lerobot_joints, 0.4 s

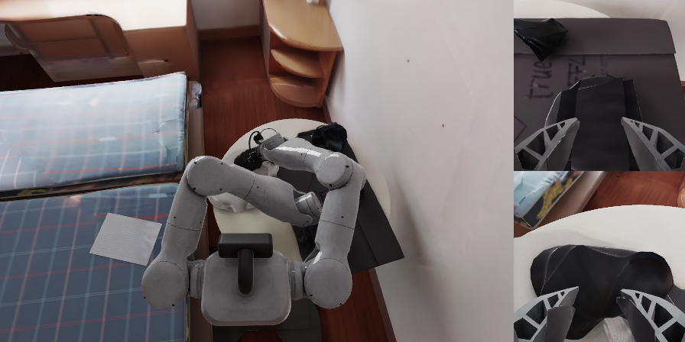R joints -163 74 132 -78 131 23 -10, 570 -25 91, 42 28 -86, 56 -83 0, 43. L joints 154 105 -159 -98 -140 25 28, 240 -286 166, 14 -48 -86, -96 -28 0, 43. Camera -84 -33 1200, 46 1 -89, 1 -100 -1
{"right_j1.pos": -163.2, "right_j2.pos": 73.8, "right_j3.pos": 132.4, "right_j4.pos": -77.8, "right_j5.pos": 131.1, "right_j6.pos": 23.0, "right_j7.pos": -9.7, "right_grip.pos": 54, "left_j1.pos": 153.6, "left_j2.pos": 105.1, "left_j3.pos": -159.0, "left_j4.pos": -98.1, "left_j5.pos": -140.5, "left_j6.pos": 25.2, "left_j7.pos": 28.3, "left_grip.pos": 54}

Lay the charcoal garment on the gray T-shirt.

{"right_j1.pos": -164.2, "right_j2.pos": 77.2, "right_j3.pos": 128.3, "right_j4.pos": -74.8, "right_j5.pos": 132.6, "right_j6.pos": 20.4, "right_j7.pos": -6.6, "right_grip.pos": 55, "left_j1.pos": 153.6, "left_j2.pos": 105.1, "left_j3.pos": -159.0, "left_j4.pos": -98.1, "left_j5.pos": -140.5, "left_j6.pos": 25.2, "left_j7.pos": 28.3, "left_grip.pos": 55}
